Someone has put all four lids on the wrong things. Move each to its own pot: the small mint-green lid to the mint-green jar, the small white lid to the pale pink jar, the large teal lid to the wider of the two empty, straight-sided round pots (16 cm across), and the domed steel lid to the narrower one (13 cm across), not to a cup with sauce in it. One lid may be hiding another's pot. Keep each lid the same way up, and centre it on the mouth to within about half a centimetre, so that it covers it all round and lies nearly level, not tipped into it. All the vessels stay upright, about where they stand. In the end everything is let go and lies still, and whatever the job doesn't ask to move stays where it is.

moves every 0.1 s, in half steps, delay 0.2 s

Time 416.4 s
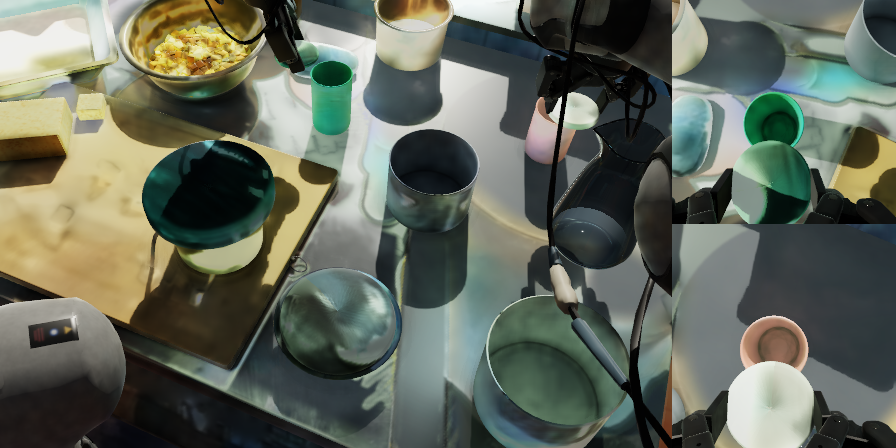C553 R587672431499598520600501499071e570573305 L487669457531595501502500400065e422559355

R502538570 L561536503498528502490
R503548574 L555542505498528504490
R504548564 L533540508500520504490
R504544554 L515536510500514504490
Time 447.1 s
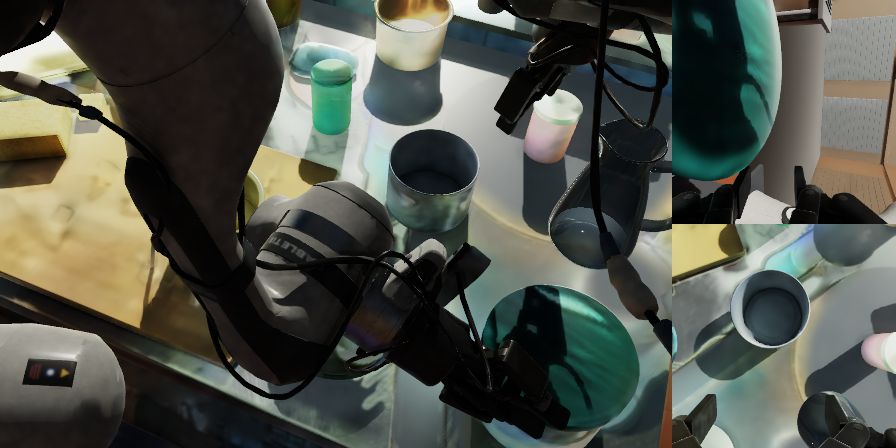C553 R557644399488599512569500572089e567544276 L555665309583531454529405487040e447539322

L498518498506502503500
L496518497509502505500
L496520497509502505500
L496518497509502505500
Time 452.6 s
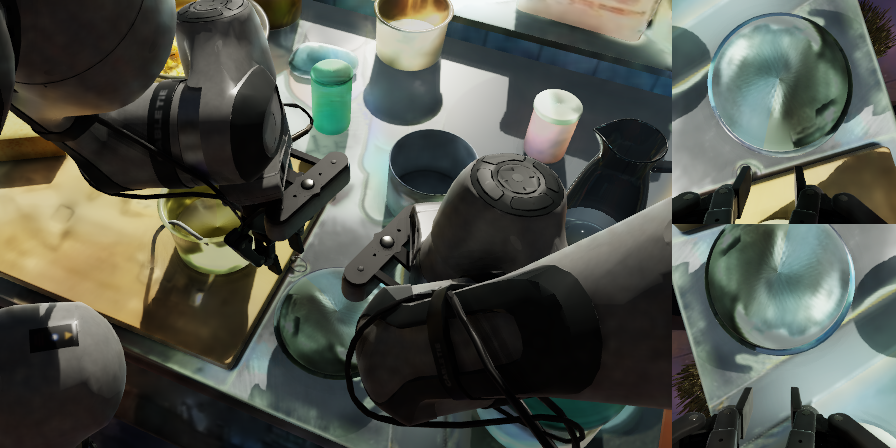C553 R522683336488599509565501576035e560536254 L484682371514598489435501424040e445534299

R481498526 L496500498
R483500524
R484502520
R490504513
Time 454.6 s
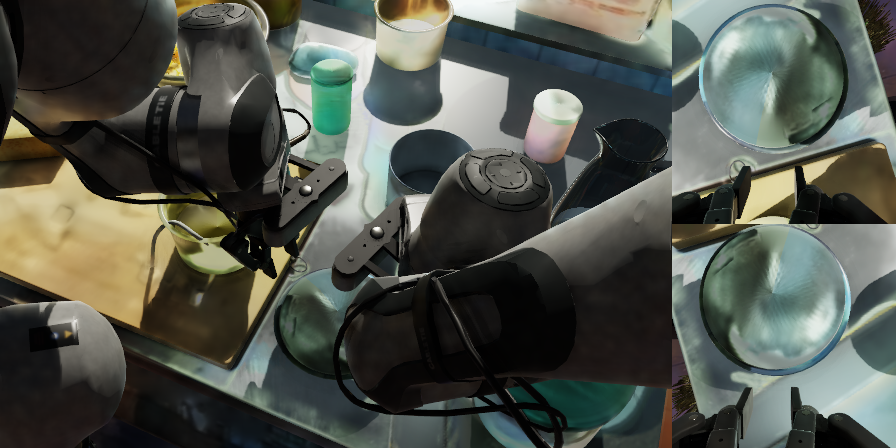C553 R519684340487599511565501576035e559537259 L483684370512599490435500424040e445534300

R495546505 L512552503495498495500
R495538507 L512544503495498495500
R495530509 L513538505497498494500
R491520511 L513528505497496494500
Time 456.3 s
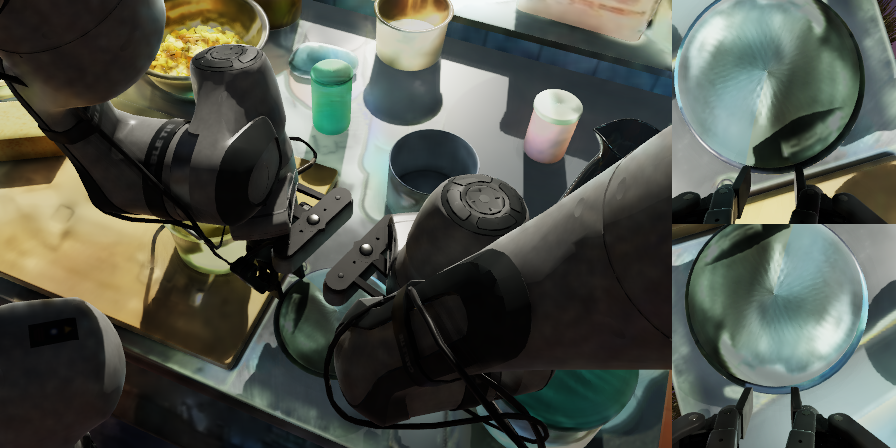C553 R517692341486598511564501577035e556541267 L484694369512599489435500424040e439536317

L502502502
hold
hold
hold
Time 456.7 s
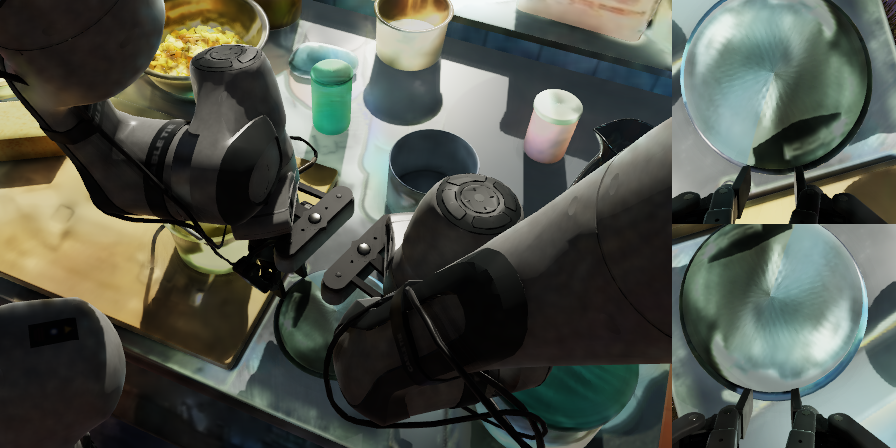C553 R516693342487599510565501576035e556541268 L485694369513599489436500423040e439537318

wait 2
R500498500 L502502498
R498498500 L503502496
L503502496
L503500496
L502500496
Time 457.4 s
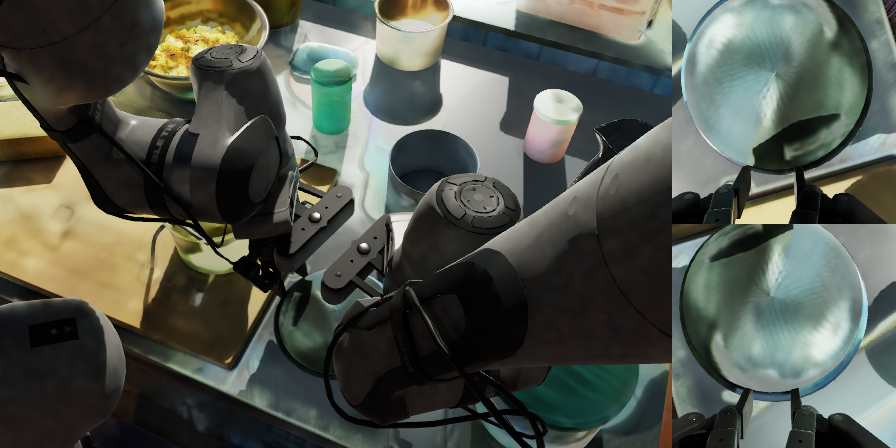C553 R516693342487599510565501576035e556541268 L485694369513598489436500423040e438537318

L502500496
L502500496
L502500496
L502500496
L502500496
L502500496
L502500496
L502500496
L502500496
L502500496
R498500500 L503500496
L503500494
R498494500 L503494494
R498486500 L503486494
R498480500 L503480496
R498472504 L500474496
R497464506 L498470496
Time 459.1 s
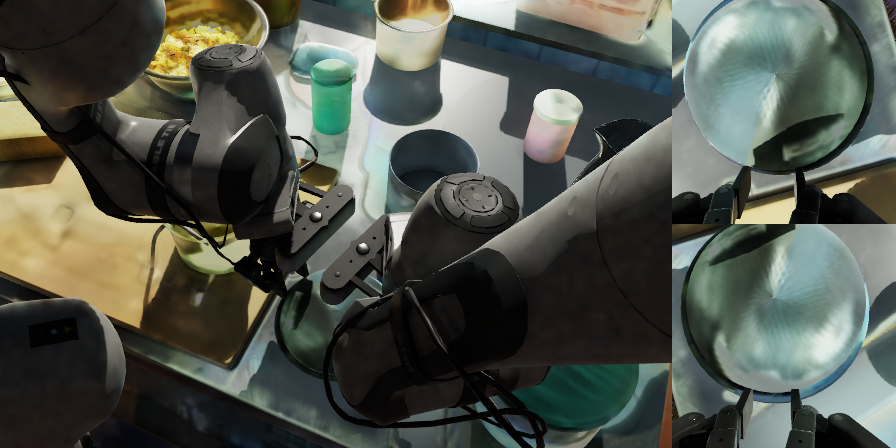C553 R516693342487599510565501576035e556541268 L486694369514598489437500423040e439537318

R497460506 L496468500502504504500
R498466504 L493472505502506504500
R502476498 L489476511504506503500
R503484494 L488478514504504503500
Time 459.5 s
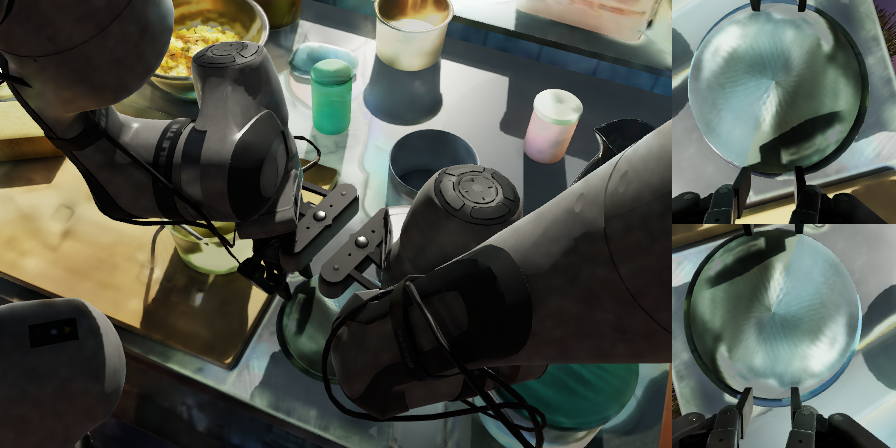C553 R515690343487599511565501576035e556541267 L487692367515598487437499422040e440536314

R503490492 L488482514
R505492491 L490482513
R503492494 L490484513
R503492494 L490484513
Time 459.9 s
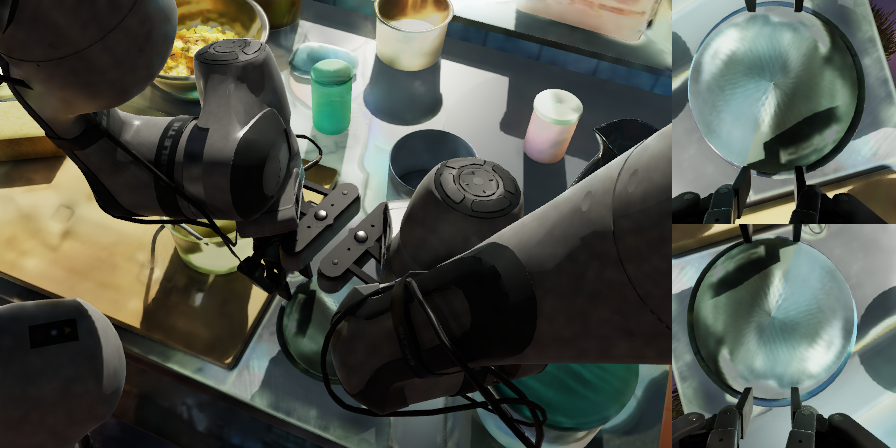C553 R515689343487599511565501576035e557540265 L487691367514598487437499423040e441535312

R503494496 L491488511
R503498496 L495492507
R503500496 L496498502
R502502496
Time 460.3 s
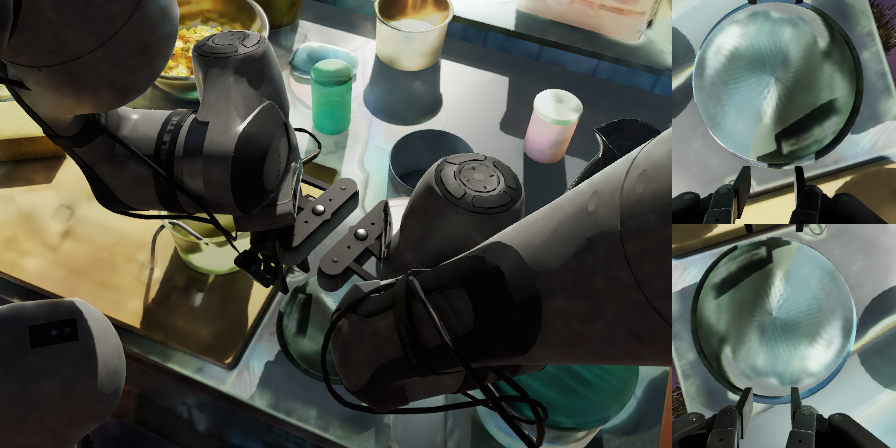C553 R515688343487599510565501576035e557539264 L486689368513599489436500424040e442535309

R502502500 L502504498
L502504498
L502504498
L502504498
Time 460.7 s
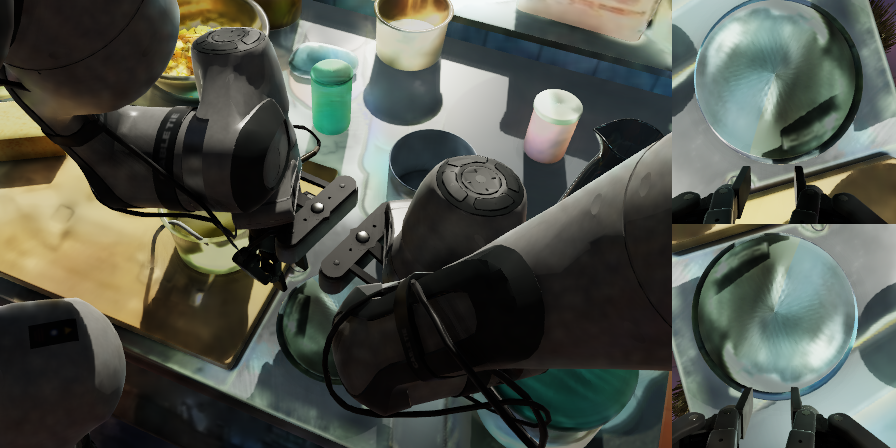C553 R516688342487599510565501576035e557539264 L486689369512599489435500424040e443535308

L502504498
L502504498
L502504498
hold
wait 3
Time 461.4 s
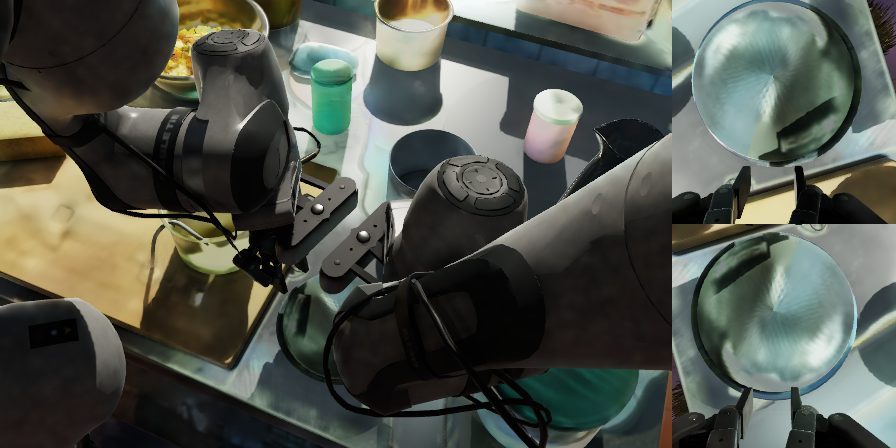C553 R516688342487599510565501576035e557539264 L486689368513599488436499424040e442535309

L500500504
L500500504
R505504495504500502500 L500506504500500496500
R513508488504500503500 L498512504497500494500
R518516486505500505500 L498518504497500494500
R520522481505500505500 L501520506497500494500
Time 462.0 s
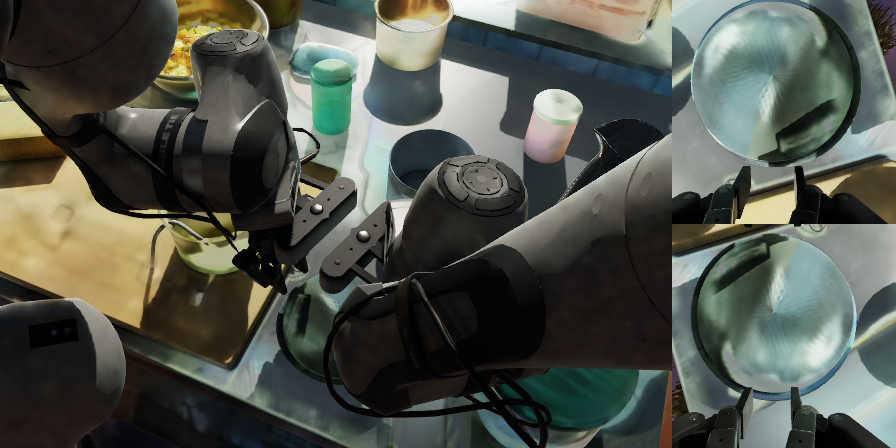C553 R516688342487599511565500576035e557539264 L486690368513598488436499424040e442535310

R517524488 L503522506
R509526491 L503524506
R503526496 L503520506
R500528500 L505518505
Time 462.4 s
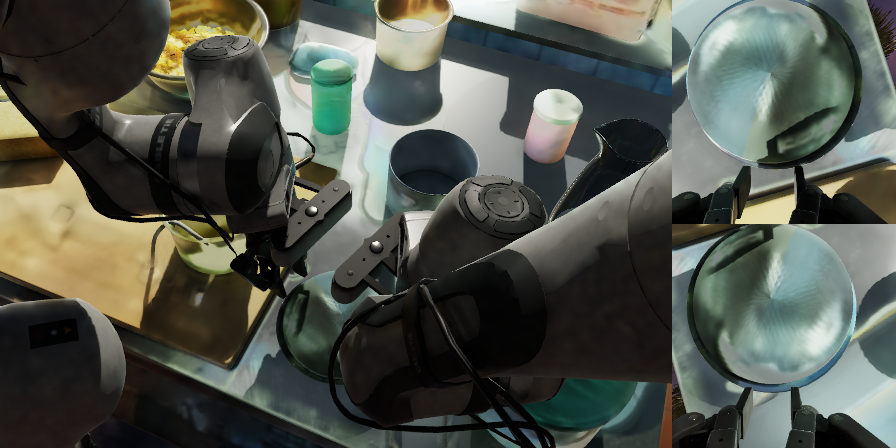C553 R518690340485598513566501575035e558539264 L485692368515598486436499423040e440536314

R496526502 L506512503
R497522504 L506508503
R495516507 L506504503
R491512509 L506502501
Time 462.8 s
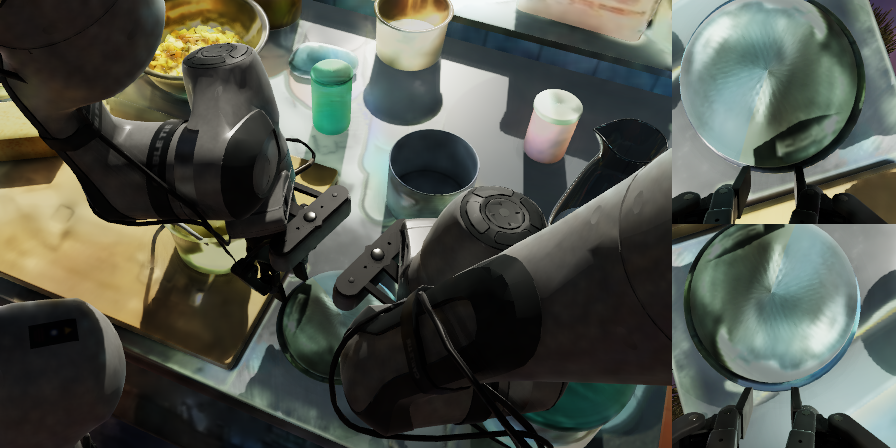C553 R518692340485598513566500575035e558540265 L486694368516598486435500424040e439537318

R489512511 L508502501
R488512514 L508502499
R488512514 L510502499
R487512512 L510502497
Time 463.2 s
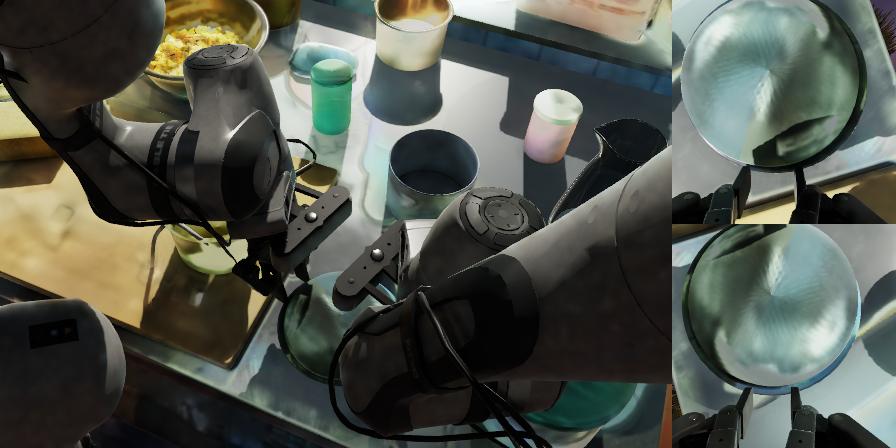C553 R518692340485598513566500575035e557540266 L486694368517598486435500424040e438537318

R487514510 L510502499
R489514507 L508502499
R491514505 L506502499
R493514505 L506502501
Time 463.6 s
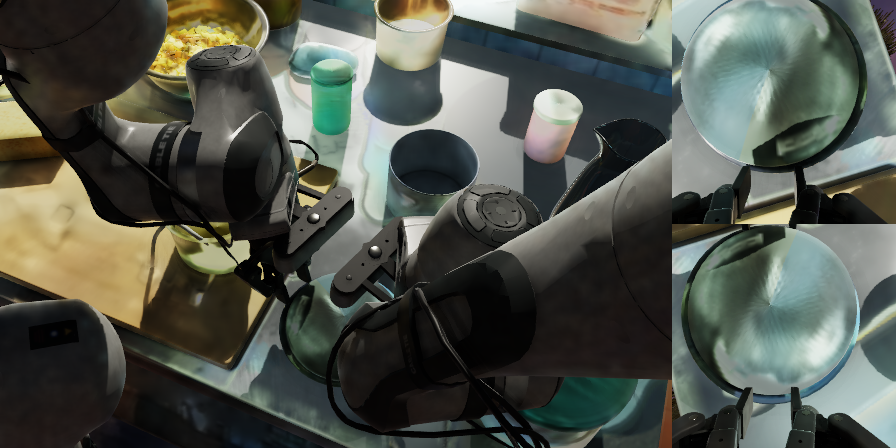C553 R517692341484598514566500575035e557540267 L487694367516598485435500424040e439537318

R493512505 L506502501
R495512505 L504502500
R499510506 L504502500
R503506506
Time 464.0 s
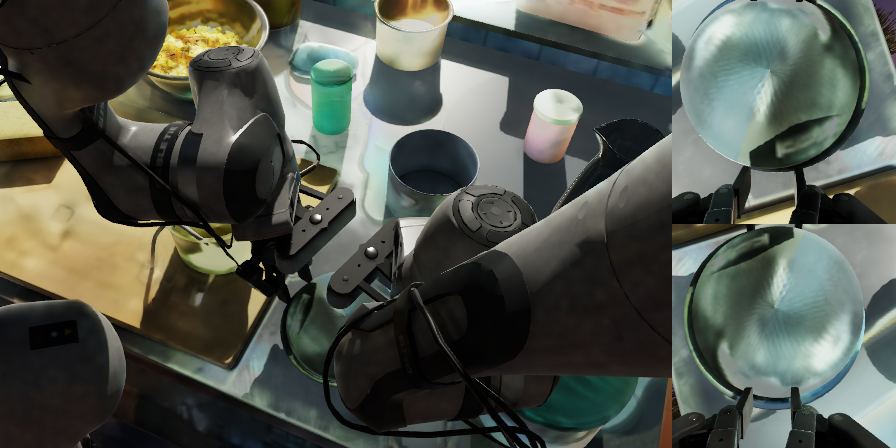C553 R516693341484598513566501575035e557541267 L487695367516598486435500424040e439537319

R505502505
R504500502
hold
hold
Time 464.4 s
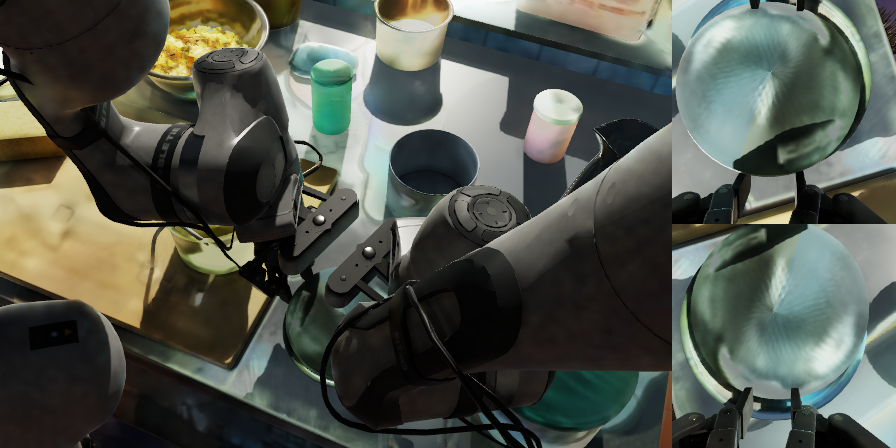C553 R516694342484598513566500576035e556541269 L488695367516598487436500424040e438537319

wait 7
L492496513
L487494526
L485482540496498502500
L484470550490494503500
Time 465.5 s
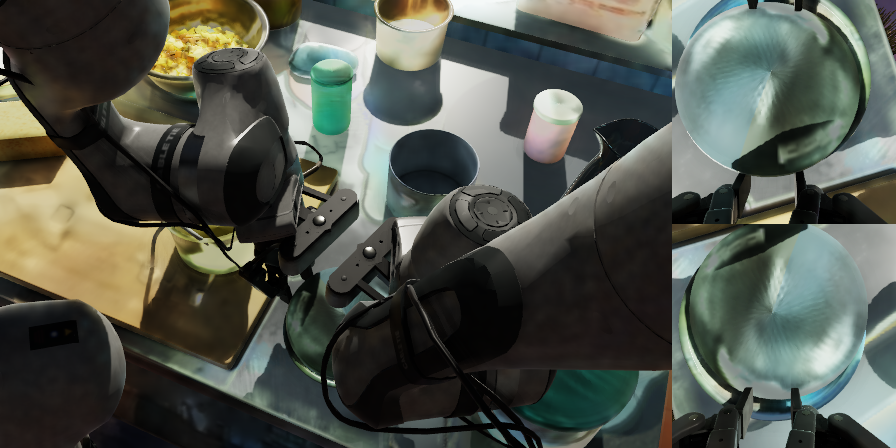C553 R516694342484598513565500576035e556541269 L488695367516598487435500424040e438537319

L490440552481486506500
L494416551471482510500
R498498498500506500500 L497380543471482512500
R494496497500512500500 L498354534471482514500
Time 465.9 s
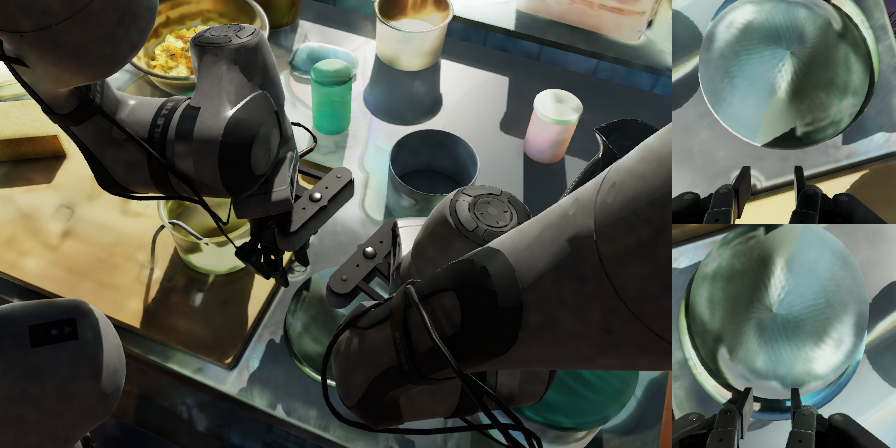C553 R516694342484598513565500576035e556541269 L486691373515597483438496421040e437537319

R488494497500520500500 L499342522477486513500
R485492496500526500500 L499338510479486511500
R483488496500528500500 L500354502483488508500
R484488498502530500500 L503370496484490504500
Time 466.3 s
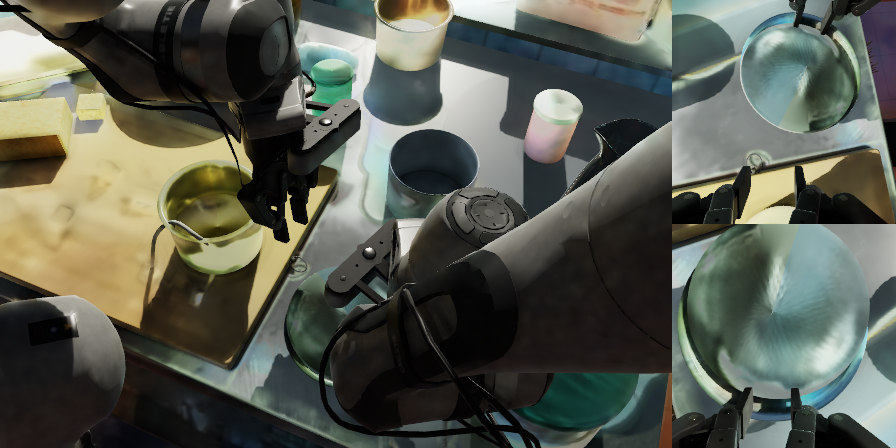C553 R516694342485598513569501573035e555542269 L486674379511595472446482418040e439535313

R486486500502530500500 L509390493484490502500
R486486500502532500500 L513402492482490500500
R484484500502534500500 L515408492480488498500
R484484500502534500500 L516410496478486499500
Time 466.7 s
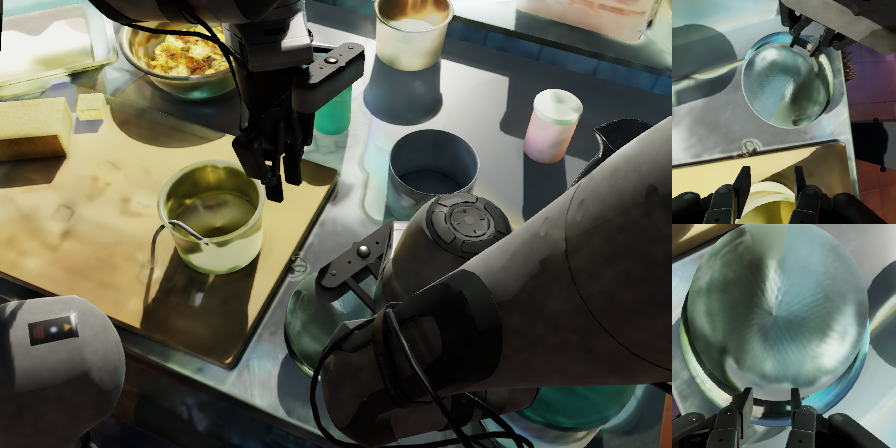C553 R513694341487598515578501563035e553542267 L485657381506594467451475417040e441534305

R482484500502536500500 L516412498474484501500
R482484500502536500500 L516414500472484503500
R484484500502534500500 L517424504468484504500
R484484500502530500500 L515434508466484506500
